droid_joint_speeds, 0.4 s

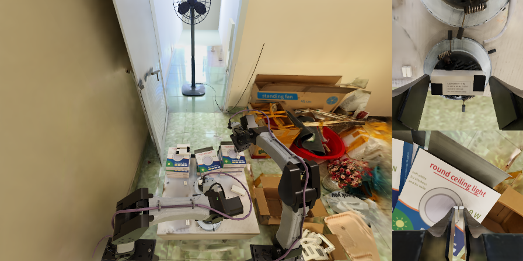R joints 14 115 99 -44 -8 -17, 459 -183 135, 45 26 -85, 53 -85 2, 11. L joints -75 109 81 -58 -30 -82, 149 -26 79, 50 7 -87, 15 -99 1, 85. Camera -77 23 837, 69 3 -72, 4 -100 0

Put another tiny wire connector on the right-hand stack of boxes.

[0.00, 0.01, 0.01, -0.01, 0.00, 0.00, 0.66, 0.00, -0.01, -0.02, 0.01, 0.00, 0.00, 0.35]
